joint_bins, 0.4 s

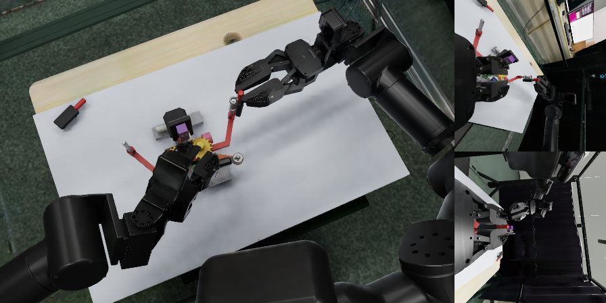R joints -38 -49 38 -80 -60 -3 83, 447 -139 225, -13 99 6, 99 13 -3, 12. L joints -65 56 -61 -144 107 44 45, 365 -12 214, 53 -61 -59, -77 -64 -2, 15. Camera 131 40 1046, 25 -12 -96, -39 -92 1

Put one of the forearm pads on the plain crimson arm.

129 130 129 132 130 125 130 0 128 128 128 128 128 128 128 48
